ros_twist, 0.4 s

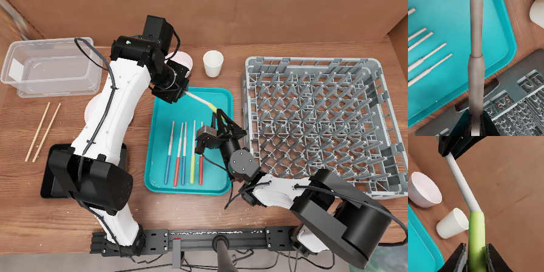R 349 -10 194, 97 25 2, 13 -57 81, 13. L 417 90 215, 20 -34 -92, 80 -49 35, 8. Camera 70 35 793, 33 0 -94, -2 -100 -1

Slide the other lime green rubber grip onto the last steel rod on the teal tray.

right_twist: {linear: {x: 0.000, y: -0.002, z: 0.010}, angular: {x: -0.37, y: -0.13, z: -0.03}}
right_gripper: {position: 0.000}
left_twist: {linear: {x: -0.012, y: 0.005, z: -0.005}, angular: {x: 0.00, y: 0.07, z: 0.10}}
left_gripper: {position: 0.000}
